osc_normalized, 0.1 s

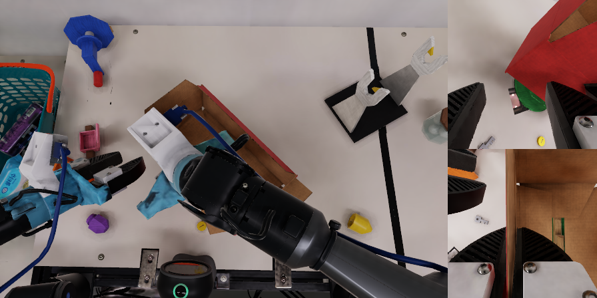R 225 56 179, 28 33 -90, 71 -71 -4, 3. L 241 152 147, 56 -62 -54, -30 -77 57, 60. Camera 110 -32 700, 27 1 -96, 1 -100 -1

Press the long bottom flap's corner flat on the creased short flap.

[0.000, 0.000, 0.000, 0.000, 0.000, 0.000, 1.00, 0.000, 0.000, 0.000, 0.000, 0.000, 0.000, -0.29]
